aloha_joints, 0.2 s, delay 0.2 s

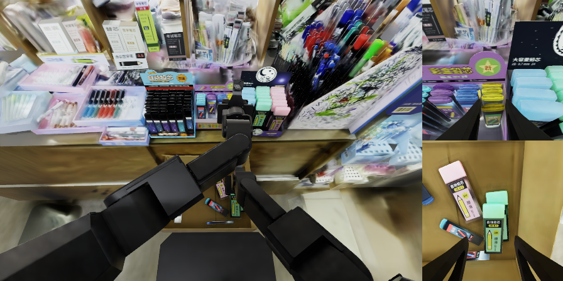R joints -8 -1 32 -54 -20 -26 50, 434 -79 125, 14 1 -99, -1 -100 -1, 57. L joints 27 5 -57 70 21 52 -20, 641 -48 412, 93 -3 -37, -3 -100 0, 30. Torso joints 0. Base. Camera 218 25 882, 50 0 -86, 0 -100 0
[0.468, 0.081, -0.997, 1.216, 0.368, 0.916, -0.353, 0.30, -0.142, -0.017, 0.553, -0.947, -0.344, -0.453, 0.874, 0.57, 0.000, 0.000, 0.000, 0.000]

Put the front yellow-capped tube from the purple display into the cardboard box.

[0.489, 0.069, -1.032, 1.227, 0.398, 0.946, -0.375, 0.24, -0.079, 0.029, 0.577, -1.168, -0.290, -0.511, 0.970, 0.57, 0.000, 0.000, 0.000, 0.001]
